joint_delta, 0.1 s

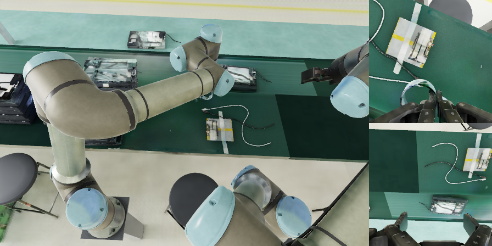R joints 45 -126 110 -96 -70 -42, 380 -394 424, 49 -1 -87, -2 100 -2, 88. L joints 42 -69 86 -106 -91 -70, 509 -46 179, -3 1 -100, -38 93 2, 5. Camera -110 32 927, 52 0 -85, 3 -100 2

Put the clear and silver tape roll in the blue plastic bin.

L561465505531501573496
